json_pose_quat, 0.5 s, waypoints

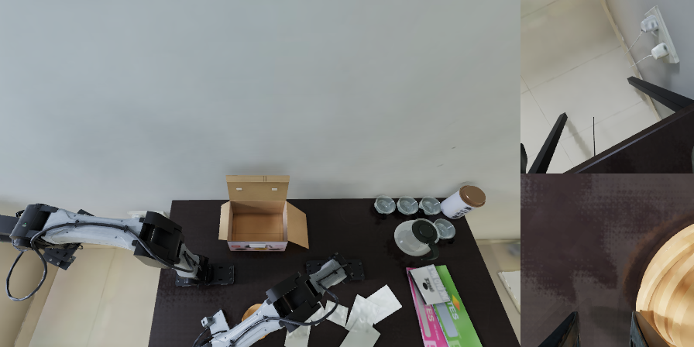R -199 112 29, 12 -21 -97, 58 -78 24, 32. L 65 543 254, 21 20 -96, 89 -45 10, 98. Camera -162 47 1001, 50 -2 -86, -3 -100 1
{"right": {"position": [-0.199, 0.112, 0.029], "rotation": [0.117, 0.943, 0.309, 0.026], "gripper": 0.032}, "left": {"position": [0.065, 0.543, 0.254], "rotation": [0.030, -0.841, -0.522, -0.142], "gripper": 0.098}}

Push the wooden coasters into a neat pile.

{"right": {"position": [-0.196, 0.114, 0.013], "rotation": [0.113, 0.944, 0.309, 0.034], "gripper": 0.010}, "left": {"rotation": [0.031, -0.841, -0.521, -0.143]}}
